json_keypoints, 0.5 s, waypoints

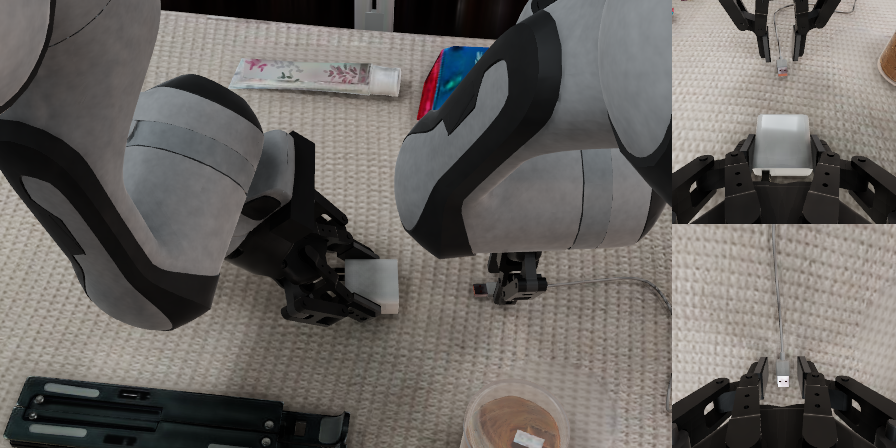R 463 -156 30, -1 3 -100, -98 -18 0, 28. L 446 -25 20, 7 -72 -69, -99 -11 0, 45. Camera -92 -59 868, 58 6 -81, 11 -99 0
{"right": {"points": [463.9, -159.5, 150.2, 486.4, -151.4, 30.3, 439.4, -159.8, 30.4]}, "left": {"points": [437.4, 61.4, 102.9, 413.7, -28.5, 20.3, 478.8, -21.6, 20.0]}}

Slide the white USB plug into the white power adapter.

{"right": {"points": [463.9, -158.9, 136.7, 486.7, -150.7, 16.8, 439.7, -159.1, 16.8]}, "left": {"points": [437.4, 61.3, 103.0, 433.5, -26.4, 20.2, 459.0, -23.7, 20.1]}}
